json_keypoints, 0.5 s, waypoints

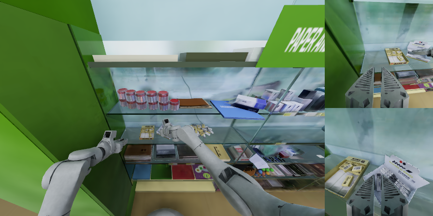R 688 26 32, 72 26 -64, 33 -94 0, 23. L 521 302 98, 81 -8 -59, -10 -99 0, 25. Base. Camera 58 25 638, 87 0 -50, -1 -100 0
{"right": {"points": [601.7, -4.3, 108.7, 681.2, 46.6, 31.6, 695.4, 6.2, 31.4]}, "left": {"points": [424.5, 312.0, 168.2, 518.8, 279.9, 97.7, 523.4, 324.4, 97.8]}, "base": [0.0, 0.0, 0.000]}

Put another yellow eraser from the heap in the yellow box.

{"right": {"points": [603.1, -6.1, 109.3, 682.6, 44.9, 32.0, 696.9, 3.6, 31.9]}, "left": {"points": [424.6, 311.8, 168.3, 518.9, 279.8, 97.6, 523.4, 324.6, 97.8]}}
